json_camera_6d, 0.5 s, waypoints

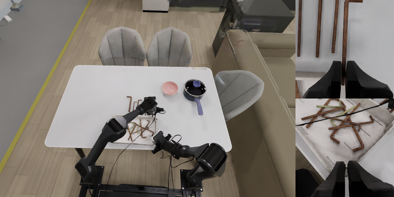R 50 271 1013, -48 -1 88, 72 -58 39, 2. L 34 107 1132, 8 35 93, 100 -4 -7, 5. Camera 1045, 0 -56 -83
{"right": {"position": [0.050, 0.271, 1.013], "rotation": [-0.503, -0.816, -0.285, 0.717, -0.578, 0.388], "gripper": 0.002}, "left": {"position": [0.034, 0.107, 1.132], "rotation": [-0.015, -0.934, 0.356, 0.996, -0.043, -0.072], "gripper": 0.005}}

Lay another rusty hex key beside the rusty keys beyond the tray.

{"right": {"position": [0.051, 0.273, 1.014], "rotation": [-0.509, -0.816, -0.275, 0.717, -0.578, 0.389], "gripper": 0.003}, "left": {"position": [0.046, 0.093, 1.151], "rotation": [0.018, -0.958, 0.286, 0.990, -0.022, -0.136], "gripper": 0.000}}
